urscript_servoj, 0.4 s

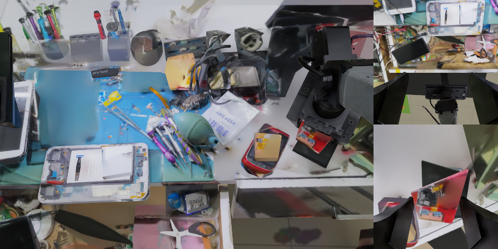R joints 2 111 75 -31 14 30, 416 -244 48, 38 -22 -90, -52 -85 -1, 67. L joints 11 85 110 -88 4 9, 268 273 323, 47 1 -88, 0 -100 -1, 87. Camera -5 -1 721, 54 3 -84, 0 -100 -3
servoj([0.0265, 1.9386, 1.3152, -0.5466, 0.2361, 0.5230]) # right
rq_move(59) # right
servoj([0.1906, 1.4755, 1.9194, -1.5348, 0.0785, 0.1635]) # left
rq_move(0) # left

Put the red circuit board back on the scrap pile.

servoj([0.0259, 1.9493, 1.2739, -0.4976, 0.2606, 0.5337]) # right
rq_move(112) # right
